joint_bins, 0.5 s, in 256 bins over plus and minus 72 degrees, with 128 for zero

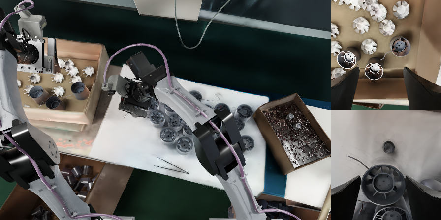R joints 36 140 120 -46 -27 -44, 406 140 38, 2 58 -81, 100 -6 -2, 68. L joints 24 122 125 -62 16 25, 468 404 191, 56 -6 -83, -9 -100 0, 66. Camera 49 25 814, 41 1 -91, 2 -100 0

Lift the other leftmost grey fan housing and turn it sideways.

128 128 128 128 128 128 199 128 128 128 128 128 128 194
